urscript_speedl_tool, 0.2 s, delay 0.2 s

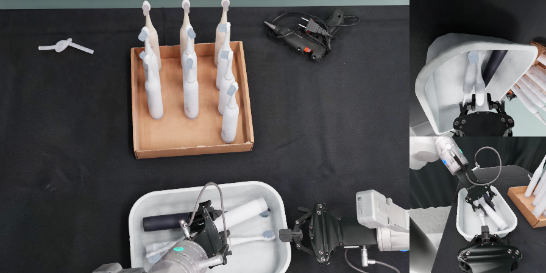R 125 902 199, -96 29 2, 3 1 100, 0. L 21 920 218, 31 79 52, -37 -41 83, 27. Camera 978, 0 93 37, 100 0 0

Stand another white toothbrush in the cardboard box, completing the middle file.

speedl(in_tool([0.000, 0.000, 0.000, 0.00, 0.00, 0.00]), a=5) # right
rq_move(255) # right
speedl(in_tool([0.001, 0.001, 0.019, -0.03, 0.01, -0.01]), a=5) # left
rq_move(153) # left
